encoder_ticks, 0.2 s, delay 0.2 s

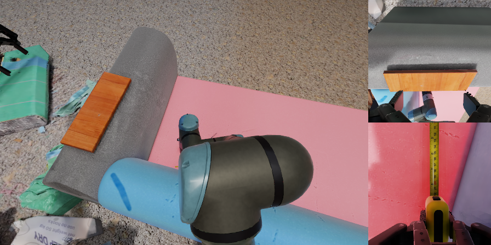R joints 113 -29 92 -141 -88 -80, 491 59 52, -21 -5 -98, -95 -22 21, 31. L joints 122 -55 61 -73 -121 130, 542 636 534, -1 -62 -79, 100 0 -1, 87. Camera 196 6 1024, 46 11 -88, 24 -97 0
3330,1722,3090,439,1044,1140,31,3440,1425,2737,1218,669,3523,87

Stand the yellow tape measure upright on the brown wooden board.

3330,1717,3089,440,1044,1138,0,3440,1425,2737,1218,669,3523,87
